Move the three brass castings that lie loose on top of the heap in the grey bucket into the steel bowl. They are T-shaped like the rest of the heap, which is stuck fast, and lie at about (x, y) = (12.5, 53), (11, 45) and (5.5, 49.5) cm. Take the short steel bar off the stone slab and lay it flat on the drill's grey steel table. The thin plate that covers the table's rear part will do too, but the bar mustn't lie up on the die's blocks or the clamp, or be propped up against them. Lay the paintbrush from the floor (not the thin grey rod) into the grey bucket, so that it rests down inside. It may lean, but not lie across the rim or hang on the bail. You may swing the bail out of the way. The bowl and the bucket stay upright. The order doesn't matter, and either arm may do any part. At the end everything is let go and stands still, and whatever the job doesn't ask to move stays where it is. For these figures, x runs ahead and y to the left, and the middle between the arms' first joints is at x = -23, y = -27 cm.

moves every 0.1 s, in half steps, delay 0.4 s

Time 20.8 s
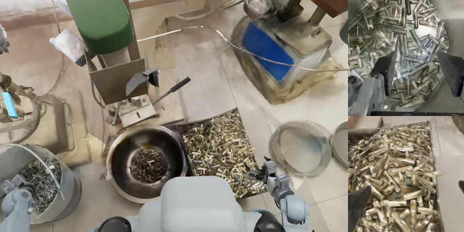C565 R593789333474560576596504529102e595740184 L331807316473588539560484578048e382701207

L464550534496494502500
L469538522
L471532514
L475530512498496502500
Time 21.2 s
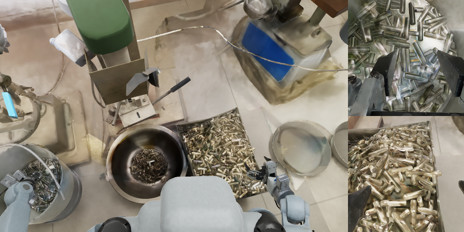C565 R593789333474560576596504529102e595740184 L326814321471588537558485580048e377702218

L479528515
L483522513498498500500
L484518507
L486514505498496502500
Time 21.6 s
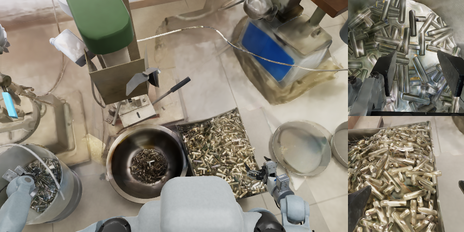C565 R593789333474560576596504529102e595740184 L320821325470588535556486582048e373702230

L490512503
L492512503
L490510503
L492512501
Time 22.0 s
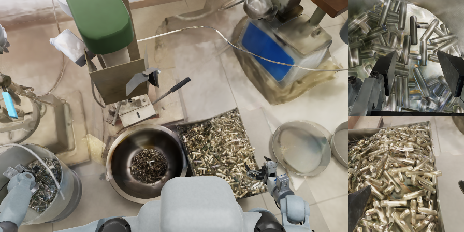C565 R593789333474560576596504529102e595740184 L318825328469589534554487583048e371701237

L492510501
L496508498
L496504496
L500502496
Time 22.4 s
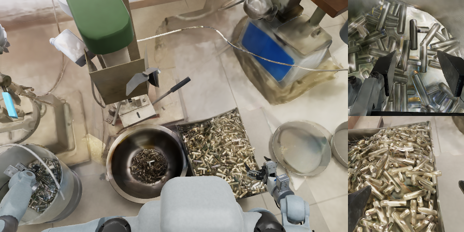C565 R593789333474560576596504529102e595740184 L316826330469589534554487583048e371701242

L500502496
hold
hold
hold
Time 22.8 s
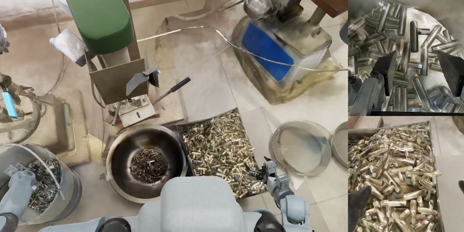C565 R593789333474560576596504529102e595740184 L316827330469589534554487583048e371700246

L492520505498498500480
L485538513498496500480
L479538515498498502479
L478534503498500502489
L480526499498500502494
L486518499
L490510501
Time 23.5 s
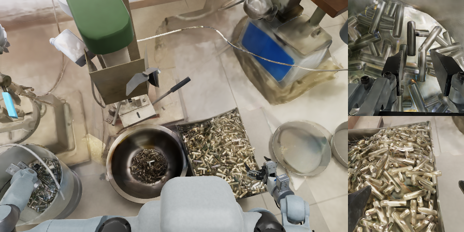C565 R593789333474560576596504529102e595740184 L315833333469589534552487584028e371700254

L494508502
L496504502500500502477
L498502500500500500477
L500502500500500500486
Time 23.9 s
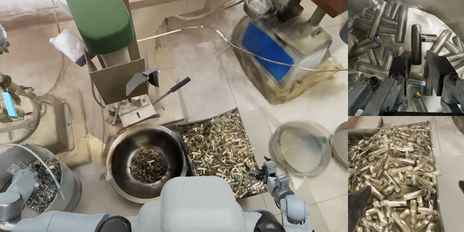C565 R593789333474560576596504529102e595740184 L312837334468589533552488584023e371700263

L500502500500500500489
L502502500498500500489
L502500498498500500489
L502488498
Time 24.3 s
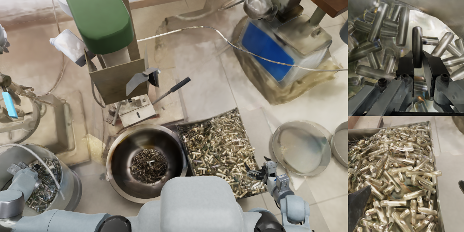C565 R593789333474560576596504529102e595740184 L311837334468589533552488584012e371701264

L502478500
L512434495
L527398490
L524428504508498497490
L520468529510500497490e505516458
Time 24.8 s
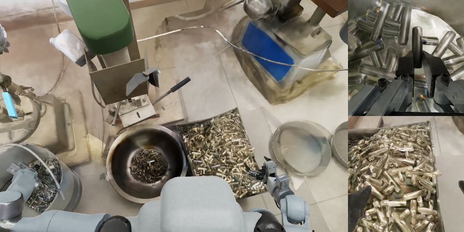C565 R593789333474560576596504529102e595740184 L311835332467589531552490585012e371701257

L511490521e500508494
hold
hold
hold
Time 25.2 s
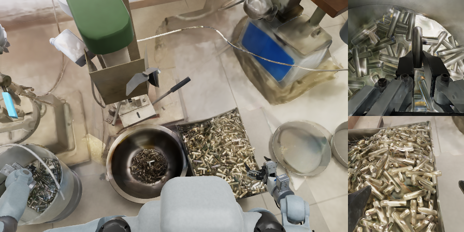C565 R593789333474560576596504529102e595740184 L314823331467589532552488584012e371702240

hold
L527466478504506500490
L555434453506510500490
L571418448512510497490
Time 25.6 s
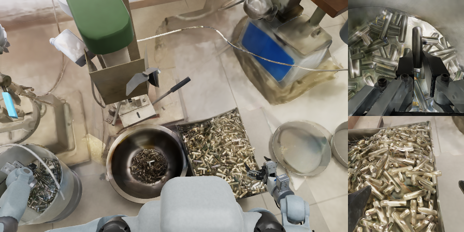C565 R593789333474560576596504529102e595740184 L314823331467589532552488584012e372704234

L578408465514514499490
L577408459512514501490
L577412453510516501490
L579412455510516503490
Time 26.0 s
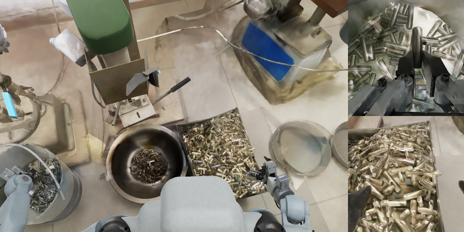C565 R593789333474560576596504529102e595740184 L322813322469588536557486581012e378707218

L577414455510516503490e565442418
L581414459510516501490e569430426
L579416455508516503490
L583418459510518505490
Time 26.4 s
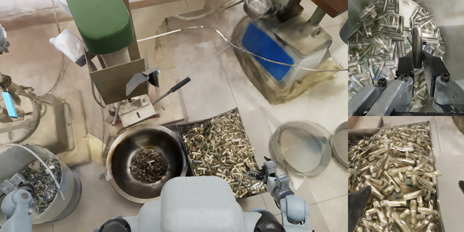C565 R593789333474560576596504529102e595740184 L337796311472585545564482574012e391705196

L588420464512520505490
L583442481510518503490
L576462495506516502490e556472473
L576472503506516504490e545476479
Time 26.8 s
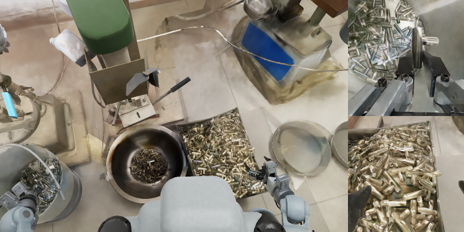C565 R593789333474560576596504529102e595740184 L352779302477581554573478565012e406696181

L548482501504510504490
L550508507504508500490
L557526512504508500490
L573536515502510498490
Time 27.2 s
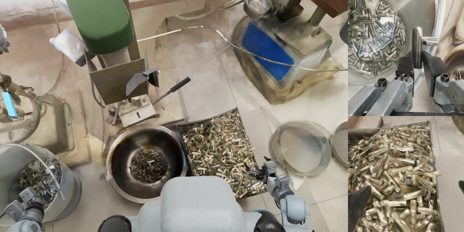C565 R593789333474560576596504529102e595740184 L368770298481577560580477555012e419691173

L551524513502506500490
L543532513502504500490e500526498
L545546515502504500490
L555554518500506496490
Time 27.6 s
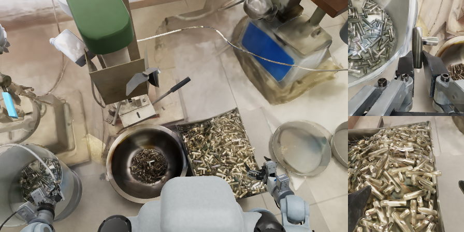C565 R593789333474560576596504529102e595740184 L379774300484576563584477549012e423692171

L543538515
L537540514
L541550517500502500490e484538507
L553558519500504498490e479546511
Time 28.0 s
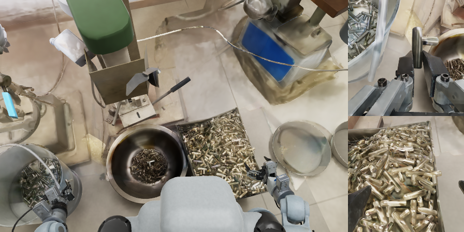C565 R593789333474560576596504529102e595740184 L387782302485576563585477547012e422695171

L539540517
L537542516500504498490
L539550519
L547558519498504498490
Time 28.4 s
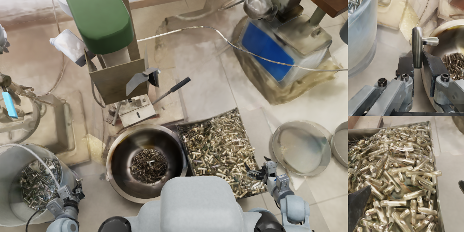C565 R593789333474560576596504529102e595740184 L395792305487576563586477545012e418702173

L535542514
L533542514
L537552518498502500490
L549560521
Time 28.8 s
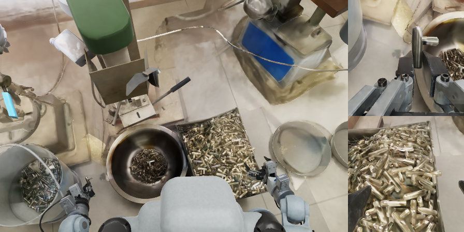C565 R593789333474560576596504529102e595740184 L403801309488577563587478543012e413709177

L533542516498504498490
L535542516
L537550520498502500490e492558526
L549558523496504500490e494568530
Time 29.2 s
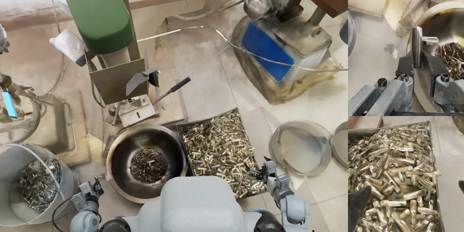C565 R593789333474560576596504529102e595740184 L409809312489577562588478543012e409716180

L535542518
L533542518
L537550522498502500490
L547558525496504498490
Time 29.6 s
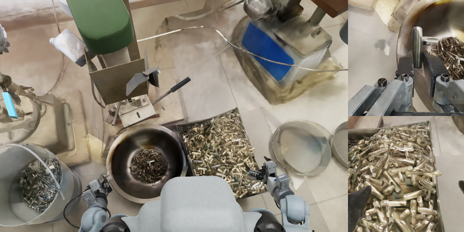C565 R593789333474560576596504529102e595740184 L416819315490579561589479541012e407726185

L533540518
L533542518496502500490
L539550523496502502490
L548556527496504500490
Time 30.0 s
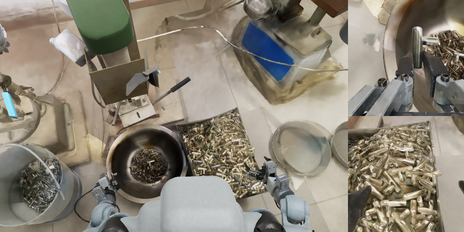C565 R593789333474560576596504529102e595740184 L424828319492579560589479540012e407736191

L535542518
L531542520498502500490
L537550522496502500490
L545558525494504500490
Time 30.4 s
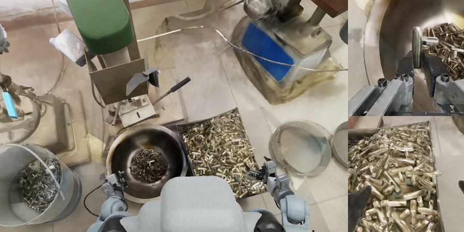C565 R593789333474560576596504529102e595740184 L432837324493581558590480538012e409747197

L531542520e529542524
L529542520e533540522
L537552520498502500490
L545560525496504500490
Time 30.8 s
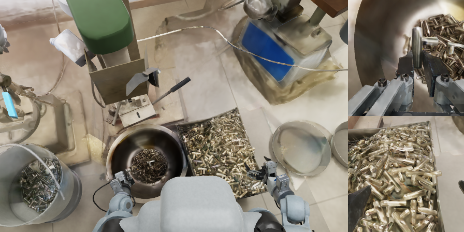C565 R593789333474560576596504529102e595740184 L439846328494582556591482537012e413757203

L531544518
L529546518
L531552520498502500490
L535552520
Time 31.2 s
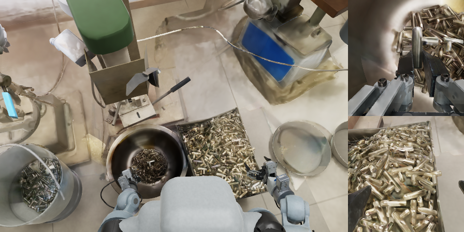C565 R593789333474560576596504529102e595740184 L445855332494583555592482536012e418764208

L525542518498502500490
L517528511
L513524509e521516511
L511524509e521514511
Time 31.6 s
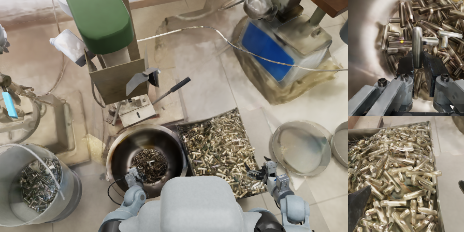C565 R593789333474560576596504529102e595740184 L451864336495584554592483535012e422770213

L510524507
L506518506
L510514507
L508510505
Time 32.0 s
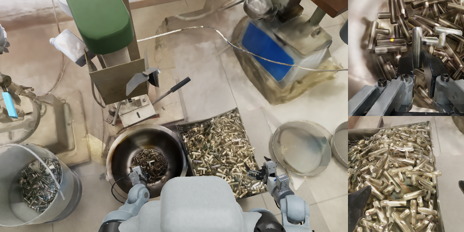C565 R593789333474560576596504529102e595740184 L454869338495584554592483535012e426773217

L506510504
L506512504
L508514505
L506508502498500500518
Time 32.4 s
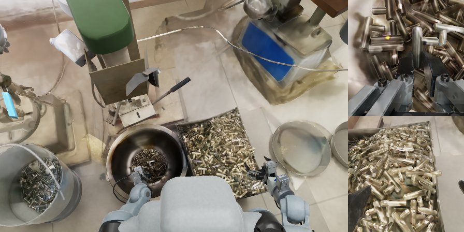C565 R593789333474560576596504529102e595740184 L455872339495584554592483535012e428775218

L504502502498500500518
L502498502500500500515
L502498502500500500505
hold
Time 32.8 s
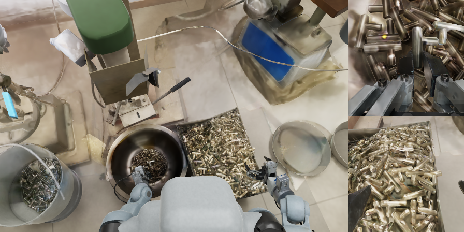C565 R593789333474560576596504529102e595740184 L456874339495585553592483535018e428775219

hold
hold
L473466480
L446432461500498498500
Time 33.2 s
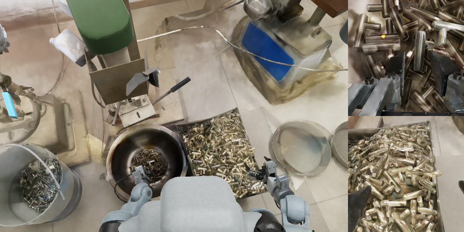C565 R593789333474560576596504529102e595740184 L456874339495585553592484535028e427774218

L427412451
L433410452500496498500
L433410450e462432433
L431410450500496500500
L433410450
L433408452500496500500
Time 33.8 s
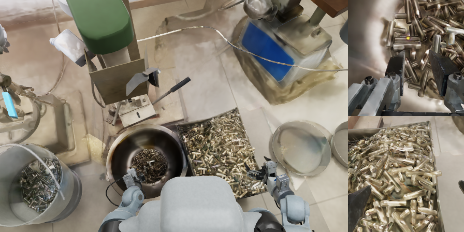C565 R593789333474560576596504529102e595740184 L445859331496585552591482537028e420765209

L431410452
L433410452500496500500e461396453
L431410452498496500500e467390456
L431410452
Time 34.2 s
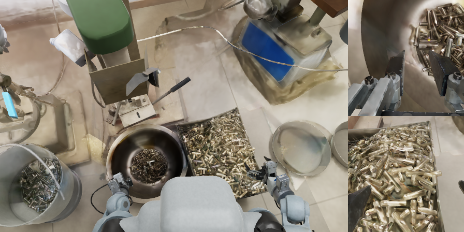C565 R593789333474560576596504529102e595740184 L429839320495586552590481540028e411747195

L429410451498496502506
L427412449498494502506
L431410454500496502507e511382461
L427410451498494502500e512374469
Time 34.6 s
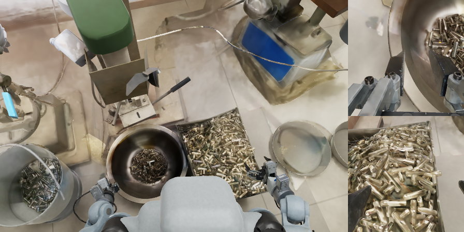C565 R593789333474560576596504529102e595740184 L416822310495586550588480543029e408727186

L427410451496494504507
L427410451496494504505
L425410455498492506511e546410477
L423410457498490506509e541414485
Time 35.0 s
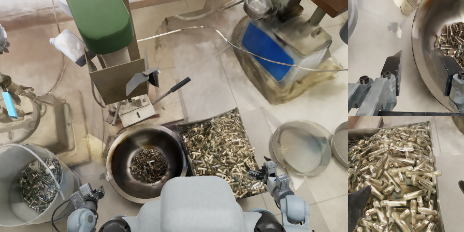C565 R593789333474560576596504529102e595740184 L405807302494587550586480547035e411709178

L414422462494490506514
L400430468494490508509
L401456484495492508510
L408482492498492504506
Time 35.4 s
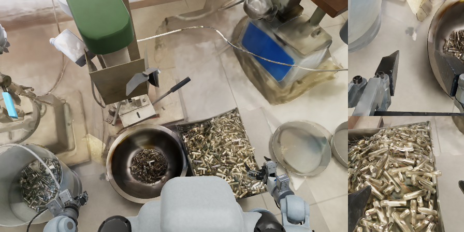C565 R593789333474560576596504529102e595740184 L390787292490588547583482553048e418692173

L418494501498494502500e458484525
L442496498e471480520
L448510505498498502500
L441522512498498500500
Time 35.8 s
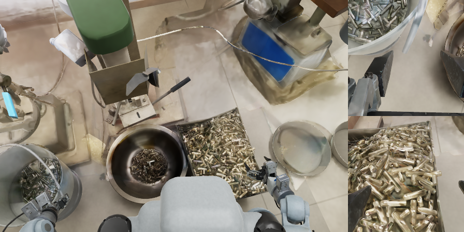C565 R593789333474560576596504529102e595740184 L374780289485589544581486557058e419686174

L427526515498496500500
L447518509
L453526513498496500500
L449536521496498500500
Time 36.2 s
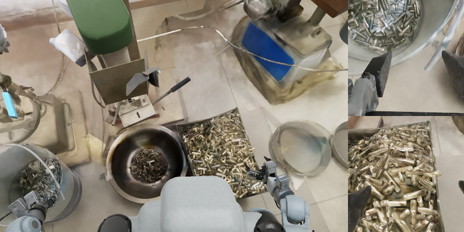C565 R593789333474560576596504529102e595740184 L361782291483589542580487559059e410685179

L438542524496496500500
L453528513
L459532513496496500500
L454542523494496500500
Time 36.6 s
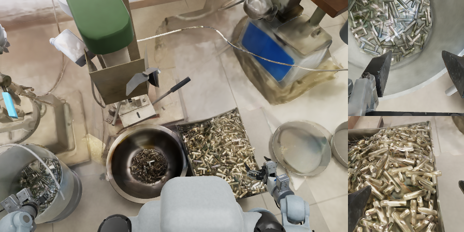C565 R593789333474560576596504529102e595740184 L353787294483590540579488560059e403688184

L448550529492496501500
L461534516494496502500
L465536516494496500500
L458546523494494500500
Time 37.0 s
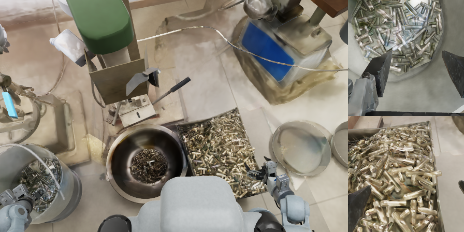C565 R593789333474560576596504529102e595740184 L345794299483591537578489562059e394691192

L454554531492494499500
L465538516494496500500
L465538518494496502500
L462548524492494499500
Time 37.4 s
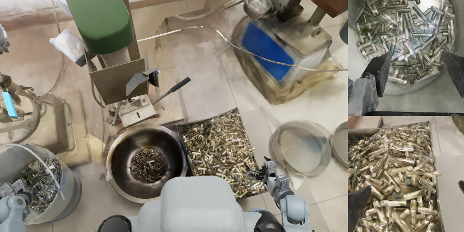C565 R593789333474560576596504529102e595740184 L337803304482593533576492564059e386694201

L462554532490494499500
L465538516492494501500
L471532510494496502500
L475532512494496500500
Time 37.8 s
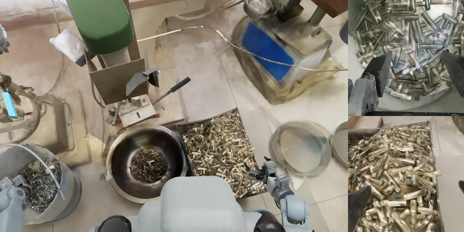C565 R593789333474560576596504529102e595740184 L331813310482595527574495567059e379697214

L479530515
L481522513496498502500e490510533
L484518505
L489514509498498500500
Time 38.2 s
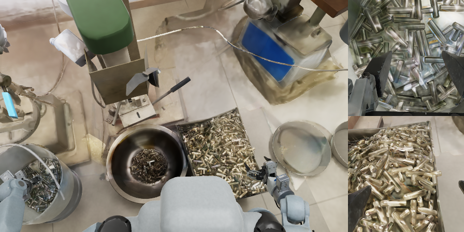C565 R593789333474560576596504529102e595740184 L327819313482596523572498569059e375698224

L490512507
L490512507498498500500
L490510505
L490510505
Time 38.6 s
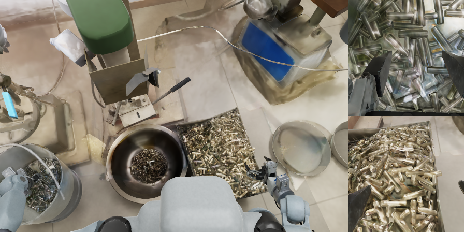C565 R593789333474560576596504529102e595740184 L324823315481596520571499570059e373700231

L490510503498498500500
L494506502
L496502498
L496502496
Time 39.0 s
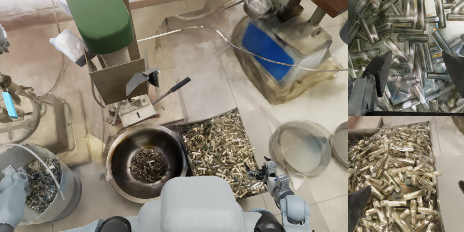C565 R593789333474560576596504529102e595740184 L323825317481596520571499571059e372700235

L496502496
L496500496
L498500498
hold
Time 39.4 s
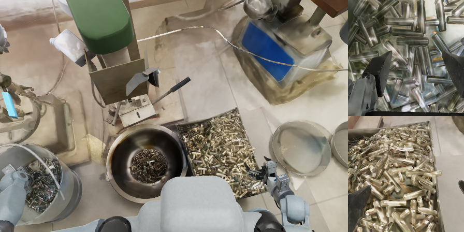C565 R593789333474560576596504529102e595740184 L322826317481596519570500571059e371700238

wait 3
L494520504
L489540509
L488546505
L486540499
L488528495
L494520498
L496514500
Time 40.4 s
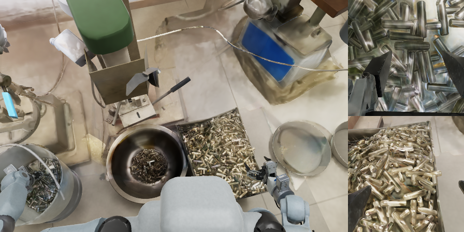C565 R593789333474560576596504529102e595740184 L321832319482596519570499571059e371700244

L498510502
L498506500500500500473
L500502498500500500473
L500502496500500500480
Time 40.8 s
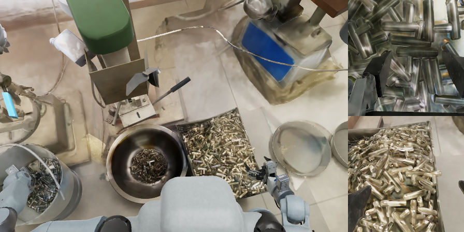C565 R593789333474560576596504529102e595740184 L320836319481596518570500571059e370700250

L502502496500500500485
L502502496500500500485
L502502496500502500485
L502490496
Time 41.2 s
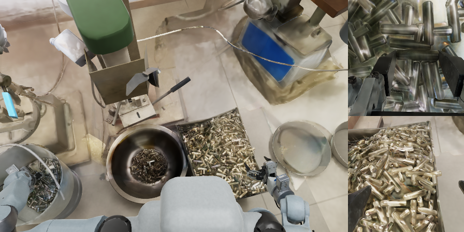C565 R593789333474560576596504529102e595740184 L319837320481596519570500571048e370700251

L502478498
L508432501
L516394505
L513422515506498498490e514522413
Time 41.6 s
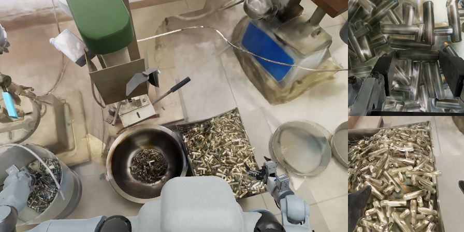C565 R593789333474560576596504529102e595740184 L319836318481596518571501571048e371700248

L510468527508500499490e506518468
L509492521
L502496506
L500496506
